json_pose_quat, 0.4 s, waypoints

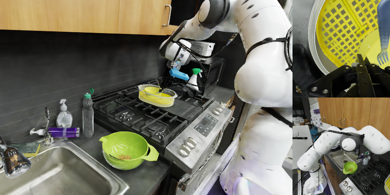R 604 -410 123, 24 18 -95, 42 87 27, 3. Camera 17 528 522, 55 -74 -38, -77 -63 11
{"arm": {"position": [0.604, -0.410, 0.123], "rotation": [0.098, 0.231, 0.961, 0.117], "gripper": 0.003}}

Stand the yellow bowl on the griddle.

{"arm": {"position": [0.588, -0.413, 0.198], "rotation": [0.095, 0.231, 0.961, 0.117], "gripper": 0.000}}
